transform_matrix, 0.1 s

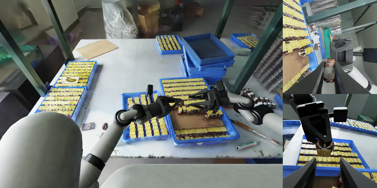R 464 -143 200, 8 99 -15, 97 -5 23, 35. L 464 -80 194, 42 -91 -2, -27 -14 95, 15. Base. Camera 64 64 643, 71 1 -71, 0 -100 -1
right matrix: -0.220 0.972 0.083 0.464 0.161 -0.048 0.986 -0.143 0.962 0.230 -0.146 0.200; gripper: 0.035
left matrix: 0.867 -0.273 0.416 0.464 0.391 -0.143 -0.909 -0.080 0.308 0.951 -0.017 0.194; gripper: 0.015
base: 0.000 0.000 0.000

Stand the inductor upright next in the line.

right matrix: -0.192 0.977 0.092 0.465 0.284 -0.035 0.958 -0.157 0.940 0.210 -0.271 0.200
left matrix: 0.863 -0.296 0.410 0.469 0.335 -0.273 -0.902 -0.049 0.379 0.915 -0.136 0.193; gripper: 0.009
